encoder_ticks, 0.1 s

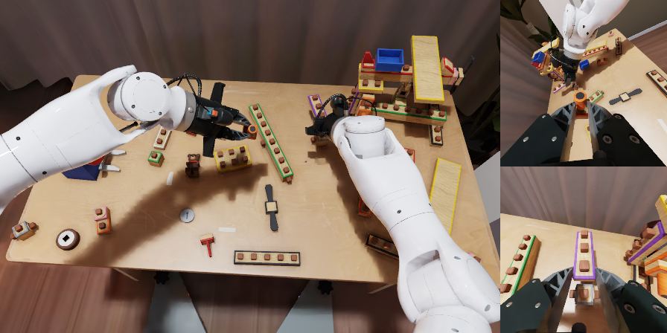R joints -44 -59 40 -59 53 35 -2, 667 -206 74, 71 20 -68, 27 -96 0, 30. L joints 13 -48 -4 -86 -32 9 -42, 518 -11 222, 24 -73 -64, -89 10 -44, 14. Camera 105 -46 829, 47 3 -88, 7 -100 0
1551,1375,2505,1376,2657,2442,2023,30,2192,1502,2007,1068,1686,2147,1574,14

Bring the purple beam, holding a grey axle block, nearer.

1555,1367,2507,1386,2657,2446,2017,0,2192,1502,2007,1068,1686,2147,1574,0
